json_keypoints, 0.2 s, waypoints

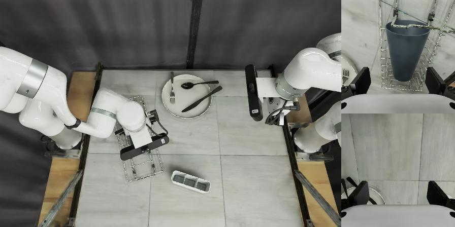R 20 -264 287, 4 -4 -100, -100 0 -4, 89. L 0 207 138, 20 6 -98, -39 92 -2, 88. Camera -310 73 984, 41 0 -91, 1 -100 0
{"right": {"points": [15.5, -258.3, 406.4, 74.5, -263.8, 288.7, -34.2, -263.6, 284.5]}, "left": {"points": [-24.6, 199.4, 255.3, -21.8, 256.7, 136.9, 20.9, 157.3, 139.2]}}

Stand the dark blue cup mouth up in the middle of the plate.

{"left": {"points": [-14.8, 218.5, 225.0, -11.7, 277.7, 107.3, 31.0, 177.6, 108.4]}}
